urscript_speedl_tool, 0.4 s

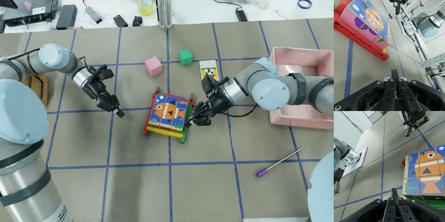R 46 692 259, -76 53 -36, 0 56 83, 0. L -210 730 318, 69 36 -63, -16 -77 -62, 1. Camera 801, -4 91 41, 100 4 0

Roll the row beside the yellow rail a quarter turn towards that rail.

speedl(in_tool([-0.002, 0.012, -0.014, 0.02, 0.33, 0.46]), a=5) # right
rq_move(255) # right
speedl(in_tool([0.000, 0.000, 0.000, 0.00, 0.00, 0.00]), a=5) # left
rq_move(254) # left
